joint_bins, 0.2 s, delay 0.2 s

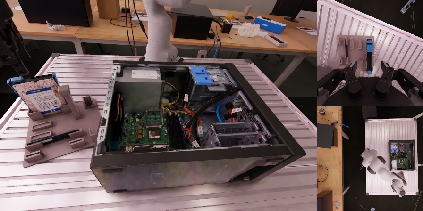R joints 8 6 -10 -124 2 129 -25, 544 -13 208, -2 1 -100, -39 -92 0, 63. Camera 586 472 445, -56 -40 -72, -65 75 9

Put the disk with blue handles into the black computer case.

128 131 128 127 128 133 128 127
